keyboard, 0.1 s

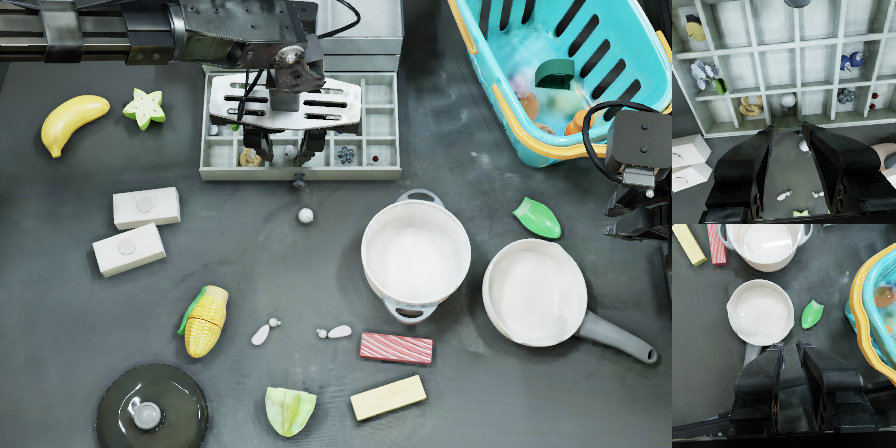R 271 704 278, -45 89 7, 16 0 99, 11. L -49 801 395, -2 100 0, 100 2 -4, 26. Camera 850, 1 93 36, 100 -1 0

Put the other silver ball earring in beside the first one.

R> x1 L> d4 f4 s13 e2 z4
